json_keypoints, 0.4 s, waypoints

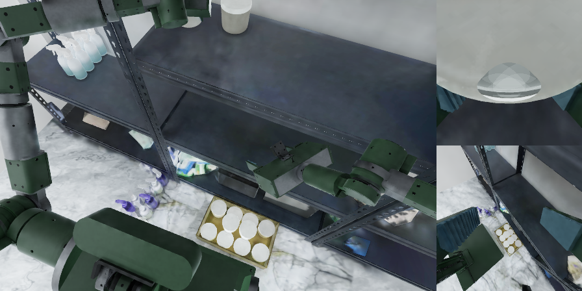R 354 -123 988, 42 54 -73, 78 -62 -1, 86. L 668 221 1106, 65 20 -73, 29 -96 0, 81. Camera 37 -109 1578, 46 17 -87, 34 -94 0
{"right": {"points": [303.5, -187.5, 1075.6, 312.7, -90.1, 988.2, 395.6, -156.2, 987.6]}, "left": {"points": [590.4, 197.3, 1193.7, 683.1, 172.5, 1105.7, 653.9, 269.0, 1105.6]}}

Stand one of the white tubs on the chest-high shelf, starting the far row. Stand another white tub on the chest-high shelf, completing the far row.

{"right": {"points": [300.0, -211.2, 1018.5, 299.3, -115.5, 928.7, 387.2, -174.8, 927.5]}, "left": {"points": [646.9, 203.4, 1188.1, 733.6, 201.0, 1099.9, 714.1, 258.3, 1099.9]}}
